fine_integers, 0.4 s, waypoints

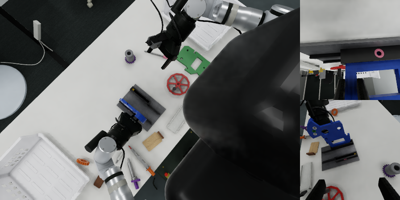R 359 -175 226, 9 74 -67, 97 -20 -9, 91. L 276 68 74, 6 -76 -64, 100 2 7, 20. Camera 170 86 932, 13 -14 -98, -75 -66 0
35889,-17462,22649,-19242,-14985,-7679,9140,27564,6771,7356,16920,16695,-7153,1998

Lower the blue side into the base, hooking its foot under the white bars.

35889,-17462,22649,-19242,-14985,-7679,9140,28130,6835,7361,16924,16715,-7141,0
